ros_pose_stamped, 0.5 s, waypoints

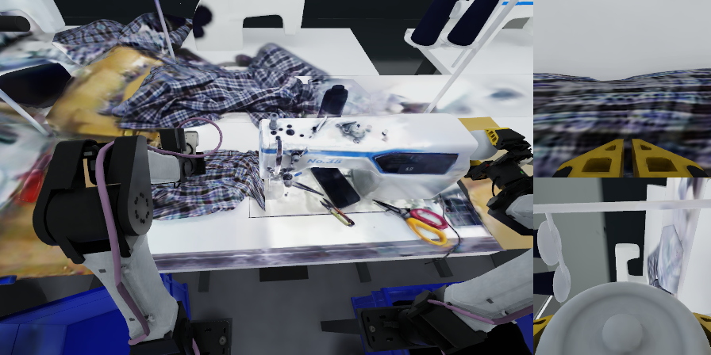R 396 -524 179, 100 8 1, 1 0 -100, 79. L 492 280 20, 70 -1 -71, -2 -100 0, 5. Camera 20 83 596, 56 -5 -82, -6 -100 3
right_pose: {position: {x: 0.3962, y: -0.5241, z: 0.1787}, orientation: {x: -0.518, y: 0.478, z: -0.480, w: 0.523}}
right_gripper: {position: 0.0794}
left_pose: {position: {x: 0.4917, y: 0.2801, z: 0.0200}, orientation: {x: 0.925, y: -0.008, z: 0.380, w: 0.002}}
left_gripper: {position: 0.0048}

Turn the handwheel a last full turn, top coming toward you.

right_pose: {position: {x: 0.3923, y: -0.5235, z: 0.1739}, orientation: {x: -0.503, y: 0.462, z: -0.487, w: 0.545}}
right_gripper: {position: 0.0943}
left_pose: {position: {x: 0.4926, y: 0.2782, z: 0.0189}, orientation: {x: 0.924, y: -0.004, z: 0.382, w: 0.002}}
left_gripper: {position: 0.0047}
